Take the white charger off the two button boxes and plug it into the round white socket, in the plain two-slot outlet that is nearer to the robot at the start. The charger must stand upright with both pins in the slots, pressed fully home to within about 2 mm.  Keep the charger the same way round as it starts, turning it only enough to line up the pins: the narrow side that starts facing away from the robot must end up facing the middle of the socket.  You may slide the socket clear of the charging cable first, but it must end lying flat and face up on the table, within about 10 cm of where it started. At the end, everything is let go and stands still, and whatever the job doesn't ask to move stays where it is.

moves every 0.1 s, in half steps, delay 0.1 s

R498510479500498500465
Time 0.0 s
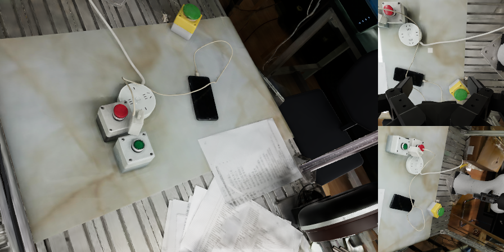C555 R543602408500600499455501589085e489521515

R494520459500494500465
R492532438500490500469
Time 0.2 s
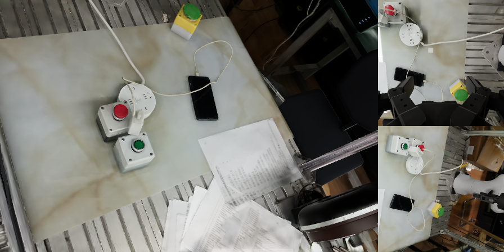C555 R542603406501600499454501589076e490520513

R492534432498488501478
R493528440498488501488
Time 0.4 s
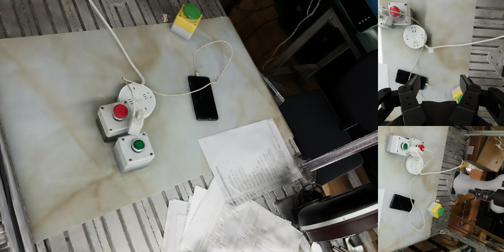C555 R541607399501600499450501587057e493518507

R492528443498486501500
R492530438498484501500
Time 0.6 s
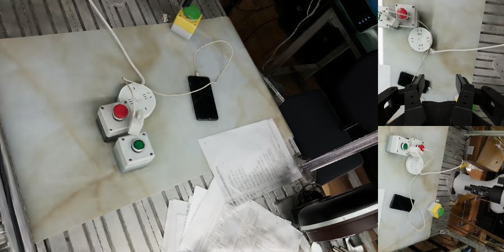C555 R541610393501600498446502584049e495516501

R492528443498486501500
R492530443500484500500
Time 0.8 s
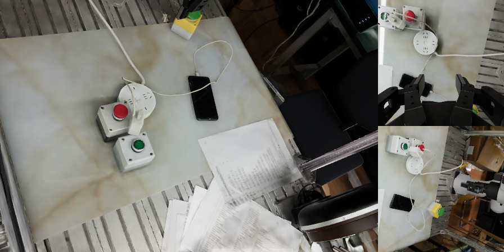C555 R540613387501600497441503581049e497514496

R493528440498482501500
R494526448498486501500
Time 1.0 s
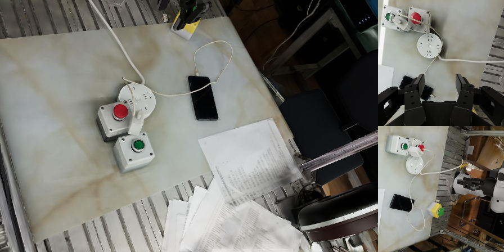C555 R539616382501600497436503577049e499513490

R497528450498484501500
R495528446497480499500
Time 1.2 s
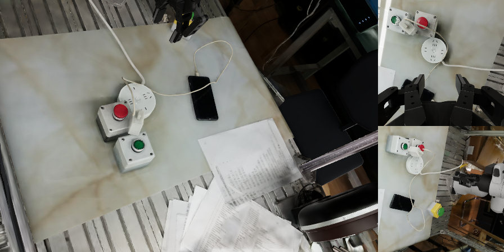C555 R538619376501600496432503573049e501513484

R494524455500486500500
R497530456500486500500
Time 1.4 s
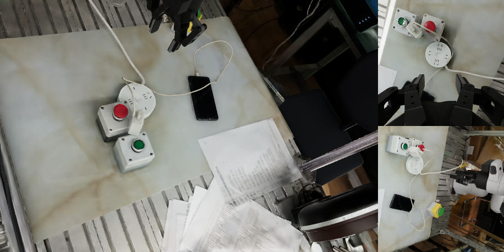C555 R537622371501600495427504569049e503513479

R501528450497480499500
R495536440497476499500
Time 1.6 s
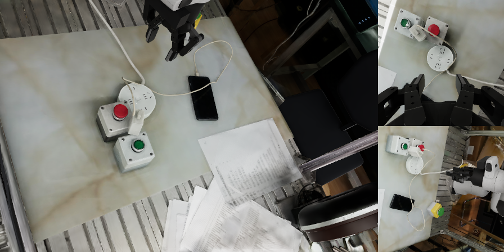C555 R537624367501600495423504564049e505513474

R491540441498476501500
R498534447497478499500
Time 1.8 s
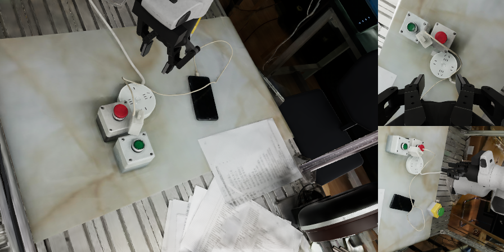C555 R536629360501600494418504557049e508514468

R500530452497478499500
R495532457497476499500
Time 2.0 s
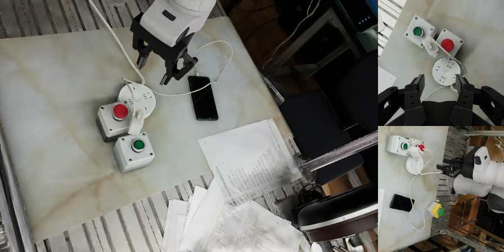C555 R536632355502600493413505549049e510515462

R496532458498476501500
R498530464497478499500
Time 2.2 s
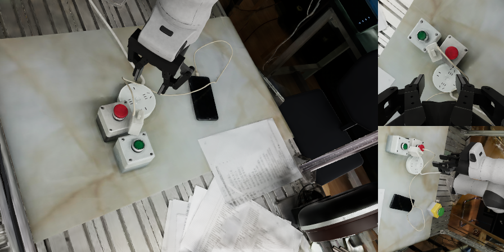C555 R536635351502600492409505541049e512517458

R499528466497478499500
R499528472497476499500
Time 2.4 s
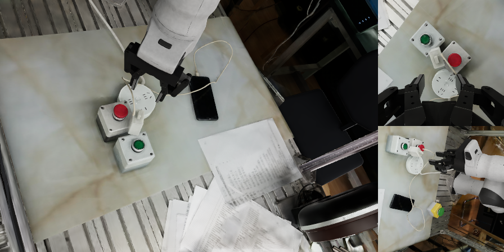C555 R535638347503600492406506533049e514518454

R499526477498478501500
R502514484500488500500
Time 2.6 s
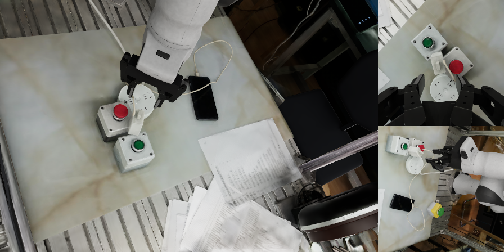C555 R535641345504600491403506525049e515520451

R502512488499488498500
R501514491499484498500
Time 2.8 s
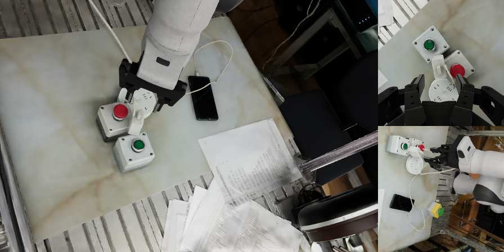C555 R535642343504600491402506520049e515520449

R501518491497486499500
R501518491498488501500
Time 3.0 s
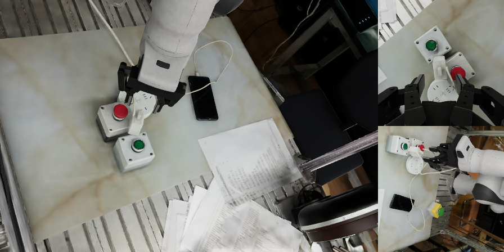C555 R535644343505599491401506514049e515521448

R503512492498486501500
R501510493500488500500
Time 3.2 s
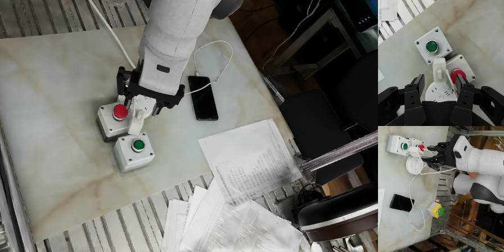C555 R535645342505599490401506510049e516522447

R500512494499492498500
R503512497
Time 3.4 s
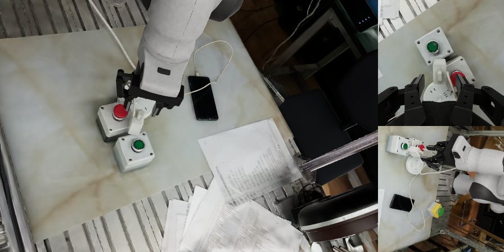C555 R535646342505599490400506506049e516522446

R502508499
R502504499
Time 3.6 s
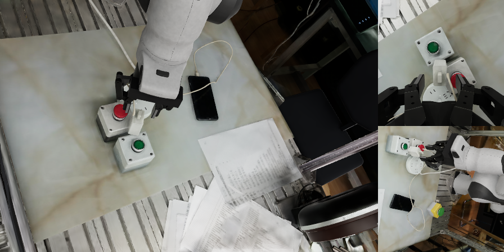C555 R535647341506599490400506505049e516522445

hold
hold
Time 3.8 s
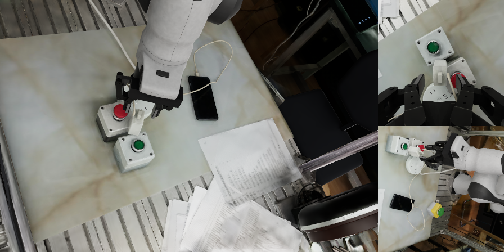C555 R535647341506599490400506505049e516522445

R502516499
R502528499498502501500
R502524499
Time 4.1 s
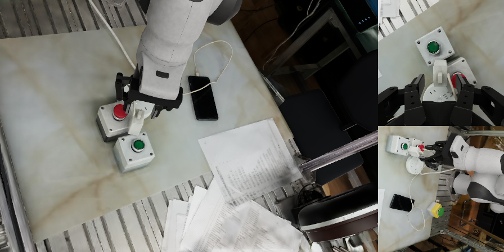C555 R535649341506599490400506505049e516523444

R502518499
R504512498
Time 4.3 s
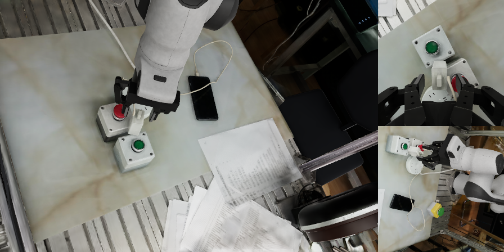C555 R535652341505599489400506505049e517524443

R504518498
R503516497
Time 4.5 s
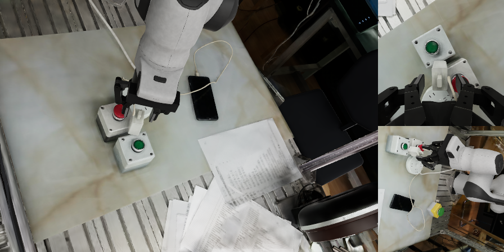C555 R536653341505599489400506505049e517524442

R501512497
R501510497
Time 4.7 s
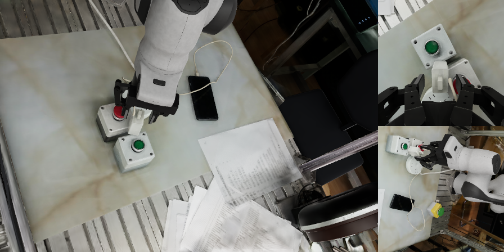C555 R536654341505599489400506506049e518525441

R501514497
R501512497498500501488
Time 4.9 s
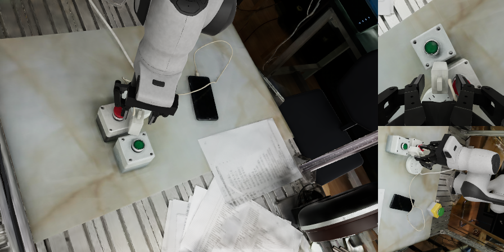C555 R536655341505599489400506506049e518525441

R501508497498500501488
R502504499500500500460
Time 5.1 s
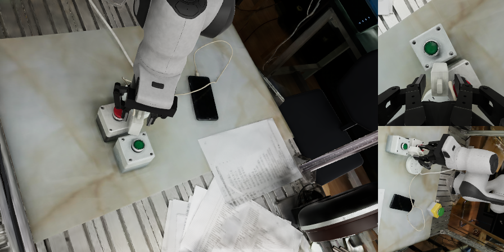C555 R536656341505599489400506506041e518526440

R502504499500500500463
R501502497500500500464
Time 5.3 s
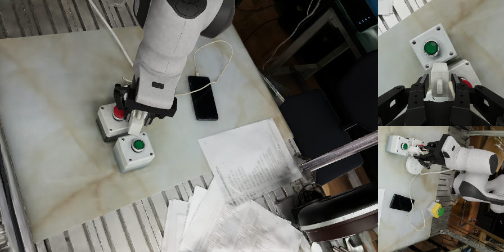C555 R536657341505599489400506505031e518526440

R501502497500500500473
R500502500500500500476
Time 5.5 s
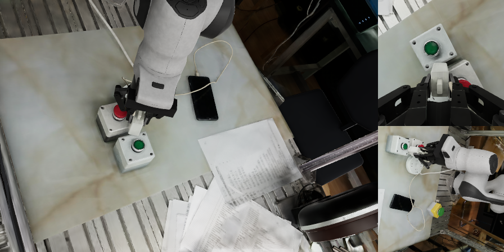C555 R536657341505599488400506505024e518526440

R500502500500500500476
R501480502500500500476
R500458504
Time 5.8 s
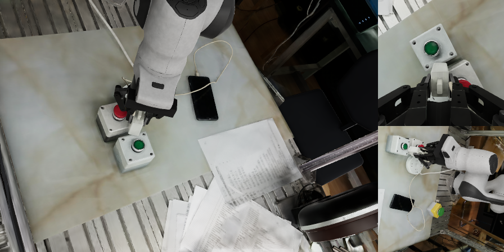C555 R536657341505599488400506505024e518525440

R499430507
R496418512503498501490
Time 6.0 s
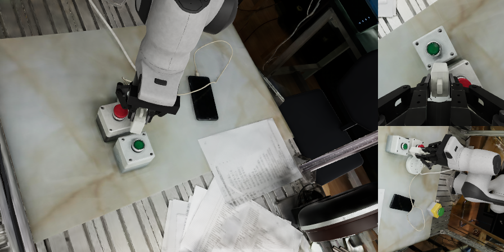C555 R536652341505599488400506505024e517524443

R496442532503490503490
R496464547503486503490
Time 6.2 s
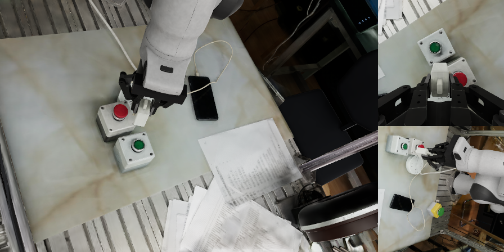C555 R536643342505599489400506503024e515521448

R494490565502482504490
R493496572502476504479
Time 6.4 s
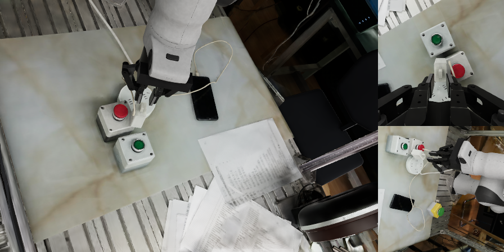C555 R536641347505599491400505498016e514519453

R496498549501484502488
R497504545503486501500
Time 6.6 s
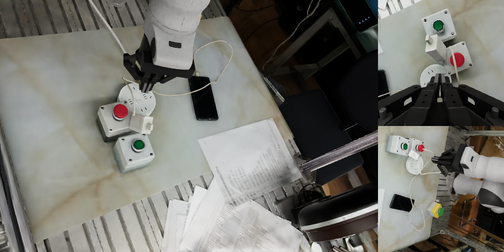C555 R535641354504600492401504490002e512517457

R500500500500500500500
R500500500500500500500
